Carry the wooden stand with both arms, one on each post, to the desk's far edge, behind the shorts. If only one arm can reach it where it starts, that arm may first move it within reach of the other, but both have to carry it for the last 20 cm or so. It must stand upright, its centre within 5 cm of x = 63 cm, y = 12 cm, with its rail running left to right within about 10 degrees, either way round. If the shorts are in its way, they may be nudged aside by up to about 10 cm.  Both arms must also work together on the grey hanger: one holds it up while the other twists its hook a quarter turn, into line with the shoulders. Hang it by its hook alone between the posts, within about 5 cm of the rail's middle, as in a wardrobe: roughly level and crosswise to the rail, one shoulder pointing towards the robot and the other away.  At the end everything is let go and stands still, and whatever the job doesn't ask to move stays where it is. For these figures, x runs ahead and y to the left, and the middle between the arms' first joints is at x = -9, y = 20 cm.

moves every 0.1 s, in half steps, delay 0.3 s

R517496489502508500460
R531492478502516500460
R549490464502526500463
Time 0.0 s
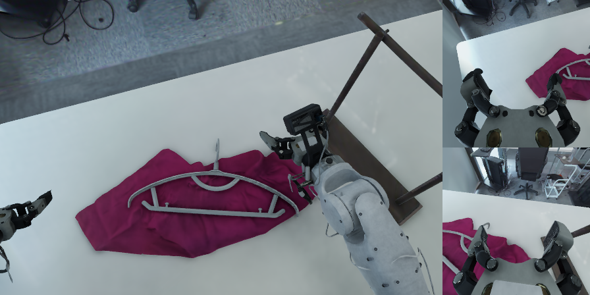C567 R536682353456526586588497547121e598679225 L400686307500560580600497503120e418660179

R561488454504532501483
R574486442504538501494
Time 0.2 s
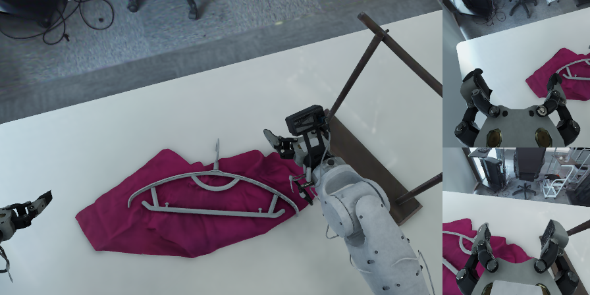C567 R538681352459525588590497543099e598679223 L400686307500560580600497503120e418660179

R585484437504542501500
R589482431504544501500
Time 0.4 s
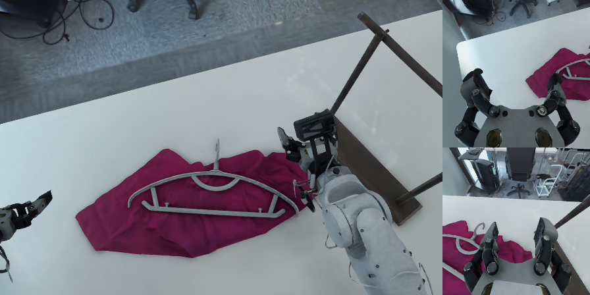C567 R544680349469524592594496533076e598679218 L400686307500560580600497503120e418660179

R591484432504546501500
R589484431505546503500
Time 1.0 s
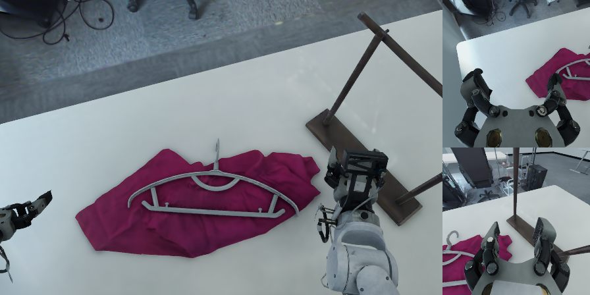C567 R574673329516518597599496484073e593677195 L400686307500560580600497503120e418660179

R585484437505544503500e409480449
R578488443503540503500
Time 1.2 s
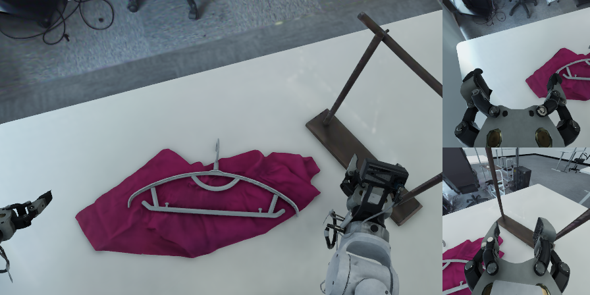C567 R584671322533516593594497467073e590676189 L400686307500560580600497503120e418660179

R564488452504534501500
R546490465502524500500e455490488
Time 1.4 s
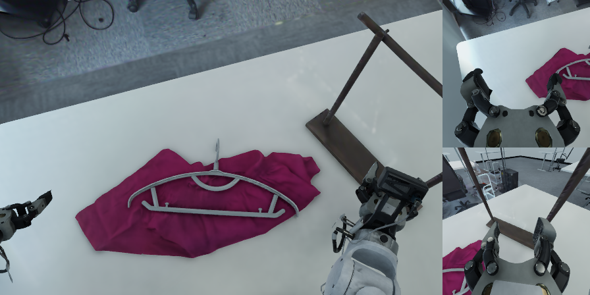C567 R593669315547514587588498453073e583674184 L400686307500560580600497503120e418660179

R534494475502516500500e459490491
R519496486502510500500
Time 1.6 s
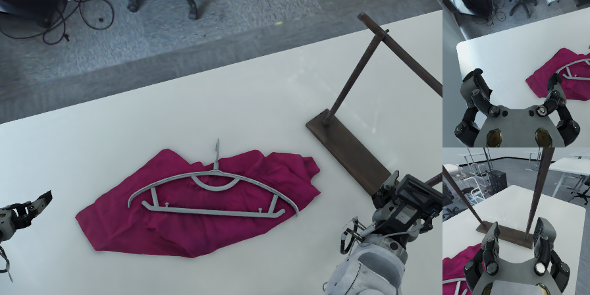C567 R600668309558513580581500441073e576672181 L400686307500560580600497503120e418660179

R507500495
hold
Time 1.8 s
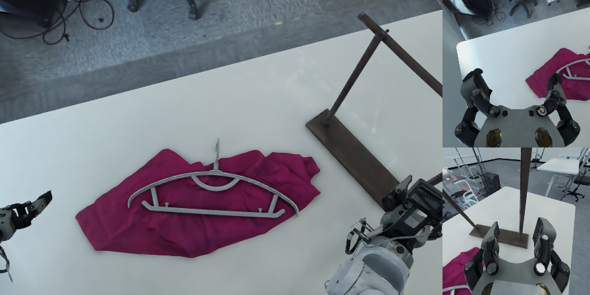C567 R605667306564512576576500436073e573672180 L400686307500560580600497503120e418660179

hold
hold
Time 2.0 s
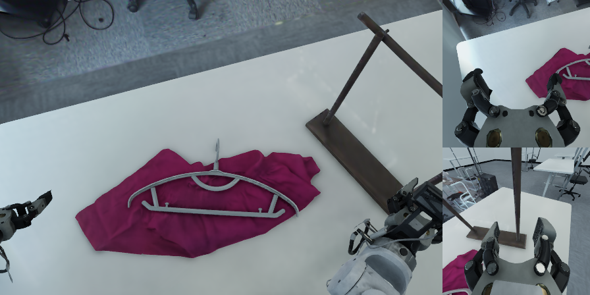C567 R606666305566512574575501433073e571671180 L400686307500560580600497503120e418660179

R514504513
R525506526
R537506539
R543508546
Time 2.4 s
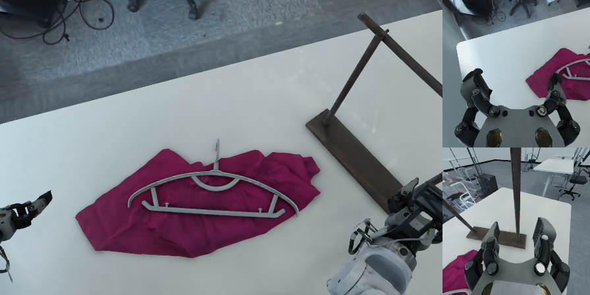C567 R607667305566512574574501433073e571671180 L400686307500560580600497503120e418660179

R542506544500500500475
R539504539500500500475e501516541
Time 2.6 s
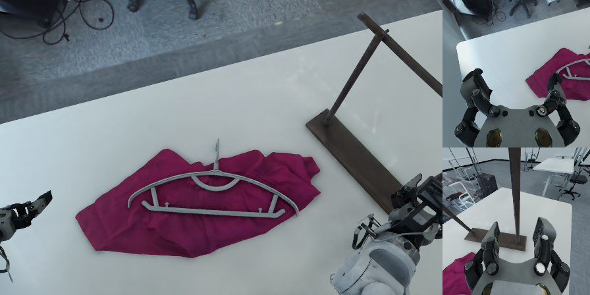C567 R610668308566512574574501433073e572673183 L400686307500560580600497503120e418660179

R528504531500500498484e495512532
R522504521
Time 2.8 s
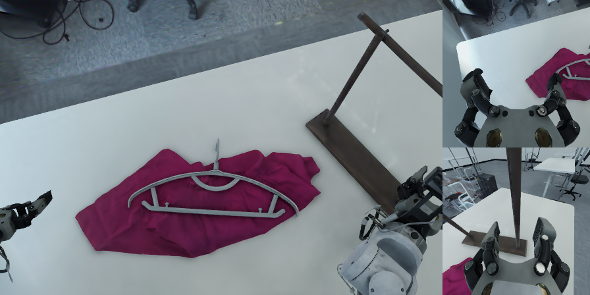C567 R614669313566512574574501433068e573675188 L400686307500560580600497503120e418660179

R510502512500500500460
R505498505500500500460
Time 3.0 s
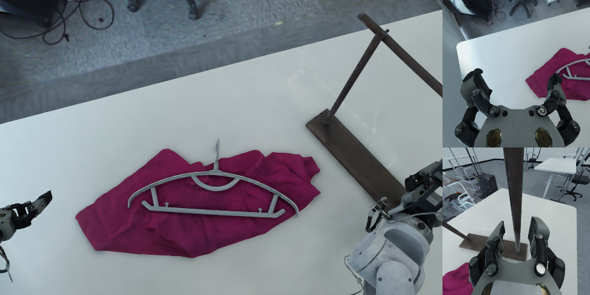C567 R617669316566512574575501433050e574677191 L400686307500560580600497503120e418660179

R500500502500500500464
R500500502500500500483
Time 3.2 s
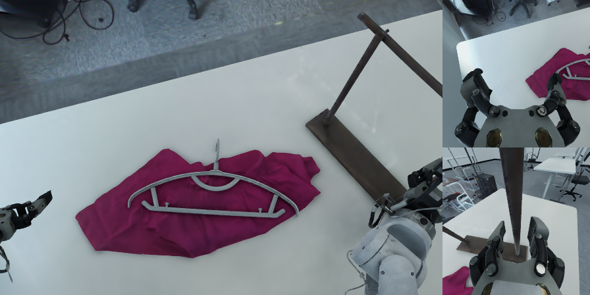C567 R619670318566512574574500433042e573677193 L400686307500560580600497503120e418660179

R500500500500500500485
R500500500500500500485
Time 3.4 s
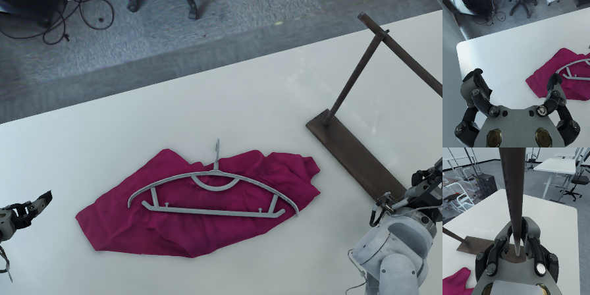C567 R619669318566512574574501433016e574678193 L400686307500560580600497503120e418660179

R500500500500500500485
hold
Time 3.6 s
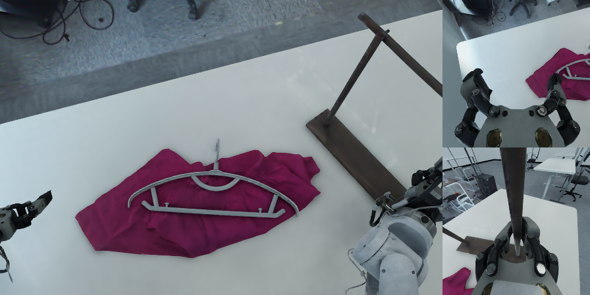C567 R619669318566512574574500433015e574678193 L400686307500560580600497503120e418660179

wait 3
R499478504500498500490 L521492505502502500460
R496458507500496500490 L541482507506504499460
R492422510502492498490 L573472512511508498460
R491394514504490499490 L589468515511508498478
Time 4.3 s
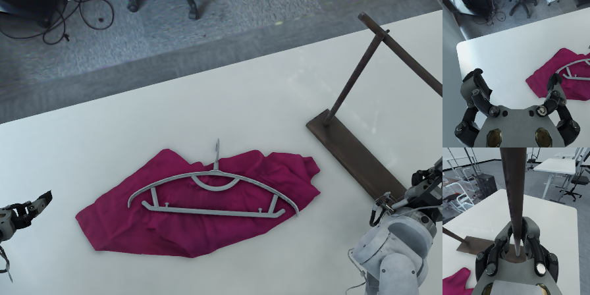C567 R619669318566513574574500433015e574678194 L401685307499560580600497503114e418660179

R474382533506478499490 L610458520513510499490
R459382548508468500490 L622454520515512497500
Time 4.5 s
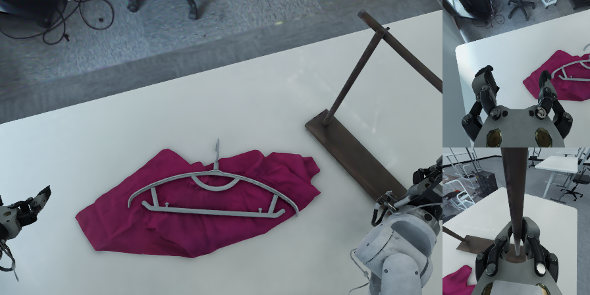C567 R619666319565515575576499435015e574678195 L406683308501558582600497501083e419661179

R444414561508458500490 L631452520517512498500
R438444570506454499490 L628452522517512498500
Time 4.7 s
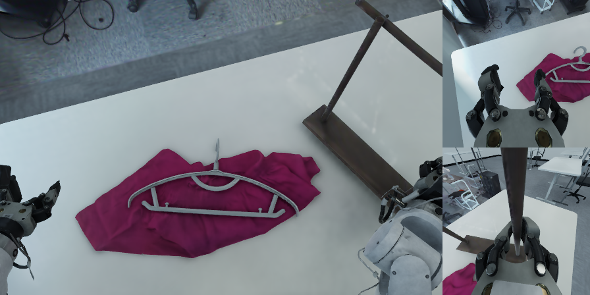C567 R616657322560515578579499439015e576679199 L415679310503554584600496499068e422663179

R435468574502452498490 L628450524517514498500
R435472574504454499490 L626448525517512498500
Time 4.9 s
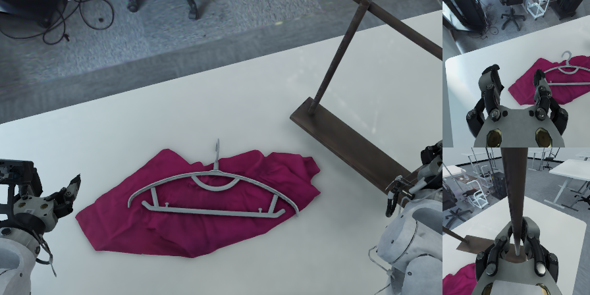C567 R611648328548515586587500451015e579680204 L427674312506550587600496495067e425665180

R437472572504454499490 L627448530517512498500
R439472573504454499490 L628448534515512497500
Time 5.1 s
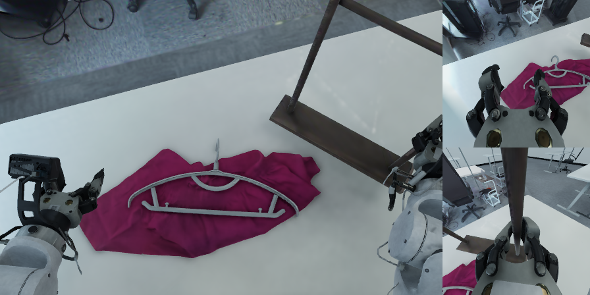C567 R603645336532514594595501468015e583681209 L440670315510545589599496491067e428667182

R451472563504462499490 L625448537515512497500
R459474555504468499490 L624450541517512498500
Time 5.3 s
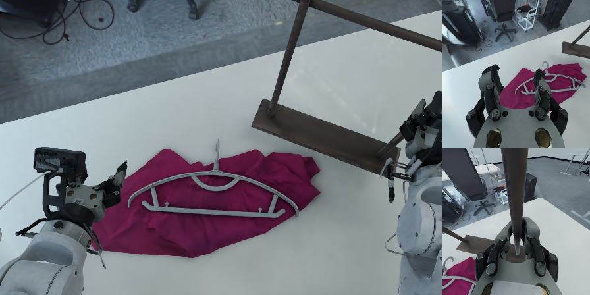C567 R595643343514515598599501485015e587681215 L452665317514539591599496487067e432668186

R469478540504476501490 L621454547515512499500
R479482530504484501490 L620456549513512499500
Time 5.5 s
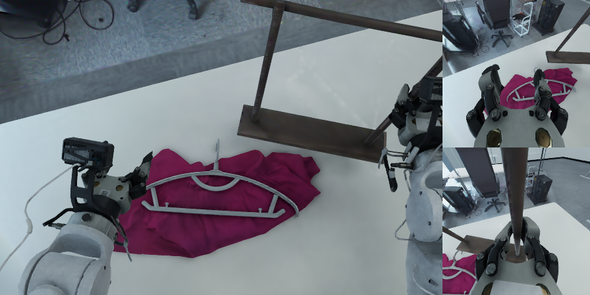C567 R588642351498514599600501502015e591680222 L464659321517534592598496483067e436670191

R490486516504492501490 L616454550515510499500
R499488506 L614458551513510499500
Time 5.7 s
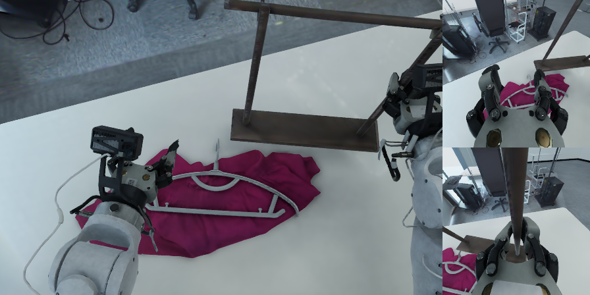C567 R583641356487514598599500513015e593680227 L476654326521529593598496479067e440670197

R500488500 L600466546511508498500
R500488500 L586468539511506498500
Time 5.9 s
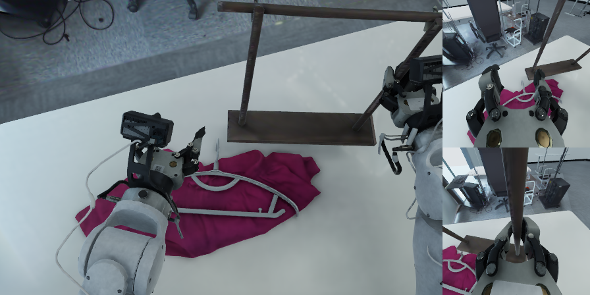C567 R581640358482514597598501518015e594679230 L488649331525524594597497475067e445669204

R500488500 L563478528506506499500
R498490500 L547484520504504499500
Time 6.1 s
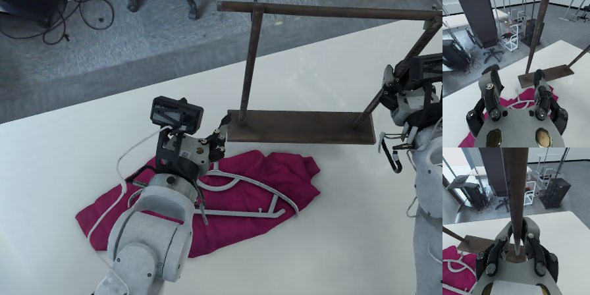C567 R581640358482514597598501518015e594679230 L499645336528520594596498472067e450668210

R498494500 L522492513
R500496500 L509498504
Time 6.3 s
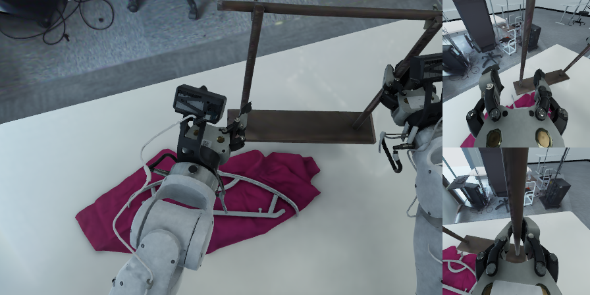C567 R581640358482513597598501518015e594679230 L507642339530516594595498470067e454666214

hold
hold
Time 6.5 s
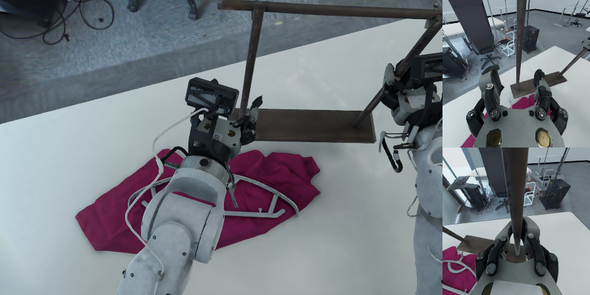C567 R581639358482513597598501518015e594679230 L511641341531515594595498469067e456666216

hold
L505502513
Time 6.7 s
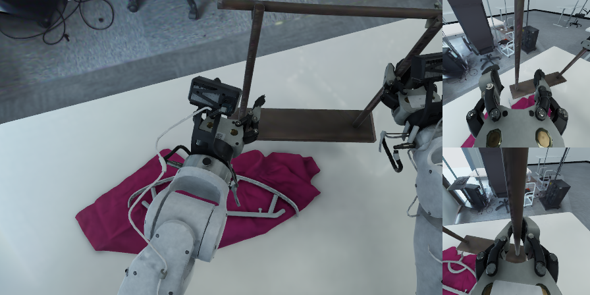C567 R581639358482513597598501518015e594679230 L511641341531515594595498469067e457665217

L511504527
L516504540
L518504549
L518506551
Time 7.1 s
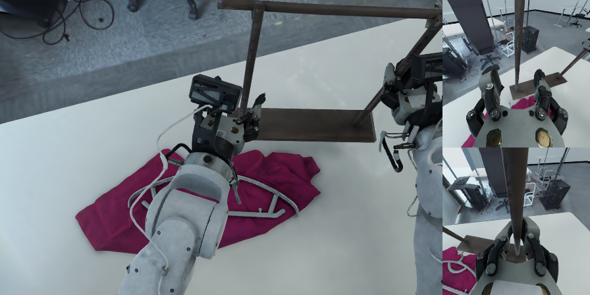C567 R581639358482512597598501518015e594679230 L512641343531515594595498469067e458665218

L515506552
L515504546500500500475
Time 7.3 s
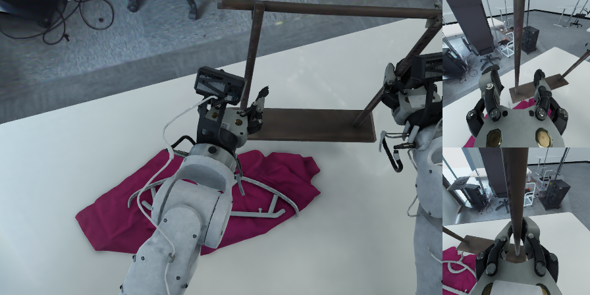C567 R581639358482512597598501518015e594679230 L513642347531515594595498469067e459663221

L512504539500500500475e501470531
L508504530500500500485e494474525
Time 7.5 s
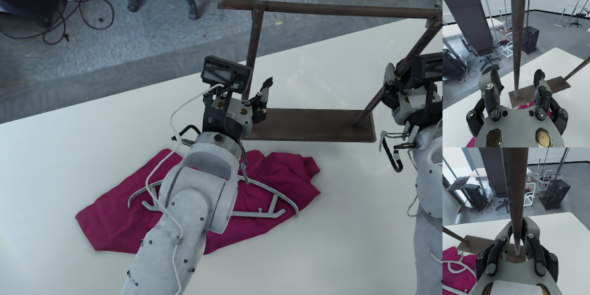C567 R581639358482512597598501518015e594679230 L515642352531515594595498469067e462660224

L505502524
L504502511500500502460
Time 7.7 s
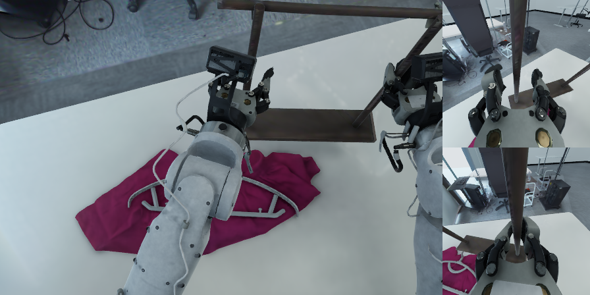C567 R581639358482512597598501518015e594679230 L517643357531514594595498469051e463658227

L503500503500500500460
L502500500500500500471
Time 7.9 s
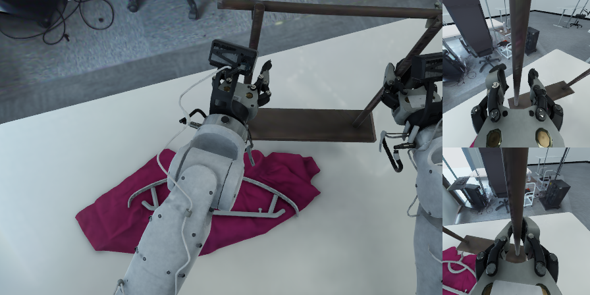C567 R581639358482512597598501518015e594679230 L517643360531514594595498469043e463655230

L500502500500500500487
L500500500500500500487
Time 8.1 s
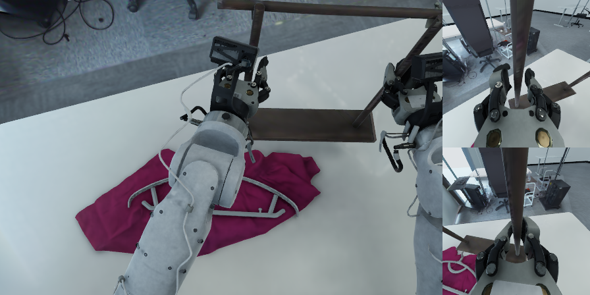C567 R581639358482512597598501519015e594679230 L518643361531514594595499469022e463655231

L500500500500500500487
hold
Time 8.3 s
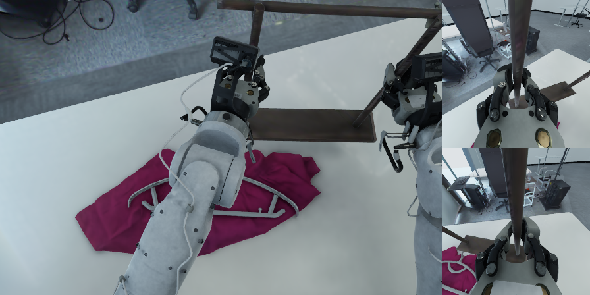C567 R581639358482512597598501519015e594679230 L518643361531514594595499469014e463655231

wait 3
R482502508500498500490 L483504504500498500490
R465506519500494500490 L463506508500494500490
R440510532500490500490 L440510514498490500490
R426512539498490500490 L425512514498490498490
R408516548498486500490 L408516519498486498490
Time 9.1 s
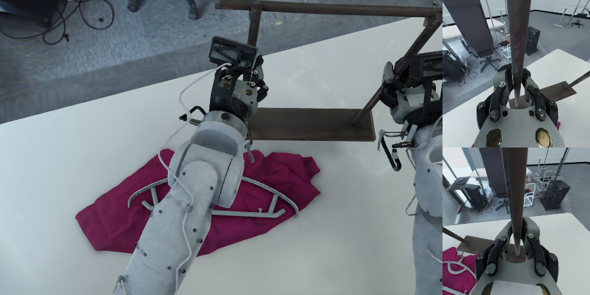C567 R579638360481512597598500519015e594679231 L516643361530514594595499470014e462655231

R396518553498484500490 L397516521500484498490
R392520556498484500490 L393516522500484498490e462498496
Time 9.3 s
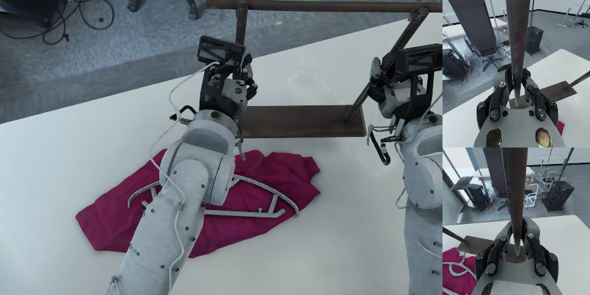C567 R573639363478512597597500522015e592678234 L510644363527515595596499473014e460655230

R388520555498484500490 L391518521498484500490e464496498
R390520556498484500490 L393514522498484500490
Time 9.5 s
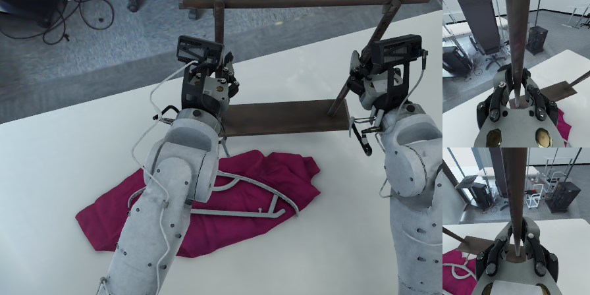C567 R564640368473512596596500527015e590677239 L501646364522515596598498478014e457655229

R390516556498484500490 L393512522500484498490
R388518555498484500490 L393516522500484498490
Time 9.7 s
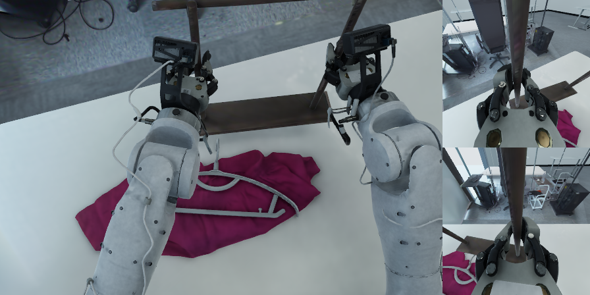C567 R552642374468513594595499532015e587675245 L490648367517515597599498483014e454655229

R388522555498486500490 L395518522500484500490
R406550547496488499490 L410544519500488500490
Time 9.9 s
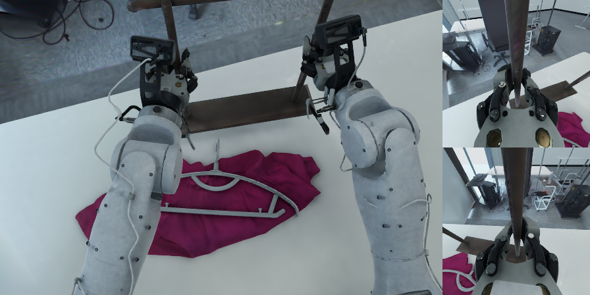C567 R542644379463513592593499538015e583673250 L479650369511516598599498489014e451655229

R420576538496490499490 L425570516500490498490
R455602519496494499490 L458596507497494497490
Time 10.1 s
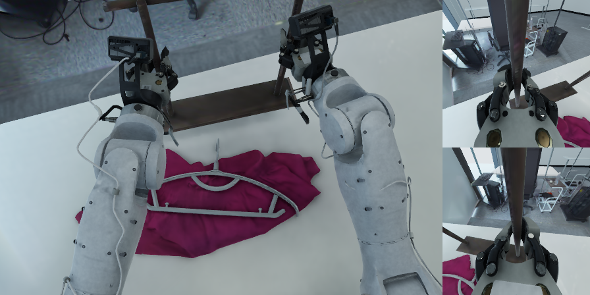C567 R530645385458513590591499543015e578670255 L469652371506515599600498494014e449654229

R483610504 L483602502
R498584500 L498576500
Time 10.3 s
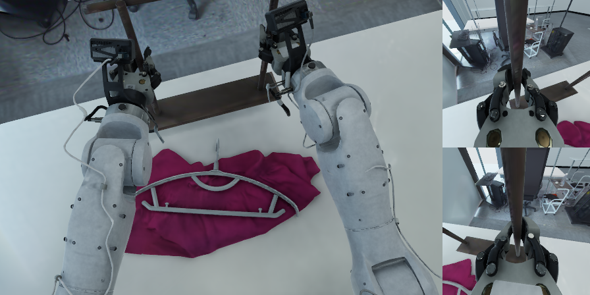C567 R521650389454512588589499546015e574667259 L460656373502514599600498498013e448653229

R500558498 L498550498
R500530498 L498522500
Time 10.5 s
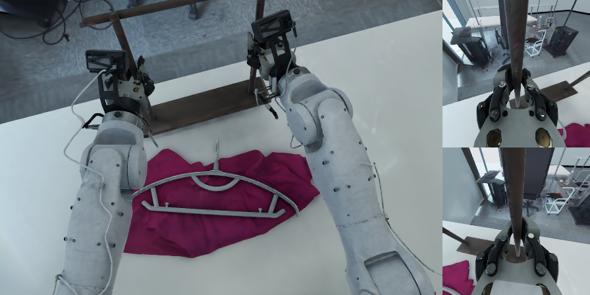C567 R517659391453512587588499548015e573666260 L457665374501515599600497500013e449654229

R500524498 L498516500
R498516498 L498508500
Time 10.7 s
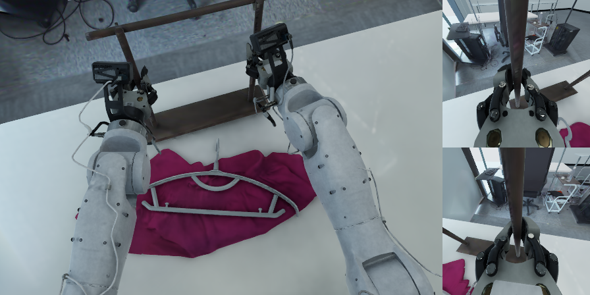C567 R517666391453513587588499548015e573667259 L457673374501516599600497500013e450654229

R498514498 L498506500
R498514498 L498506500
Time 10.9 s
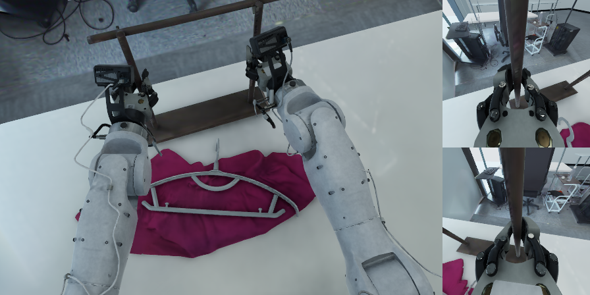C567 R517668391453513587588499548015e573667259 L457674374501516599600497500013e451654230

R498514498 L498506500
R498512498 L498506500
